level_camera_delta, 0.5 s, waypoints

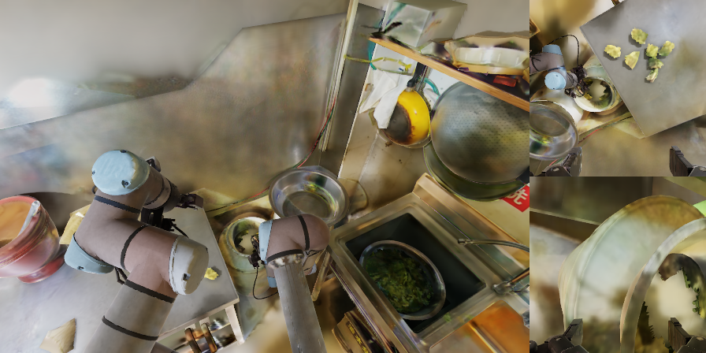R -45 1293 661, -22 90 38, -45 -44 78, 88. L -241 557 431, -1 89 46, -100 -3 4, 88. Camera 1018, -1 72 70, 100 1 0

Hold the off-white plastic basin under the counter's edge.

R500499500500500500460 L500500500500500500460
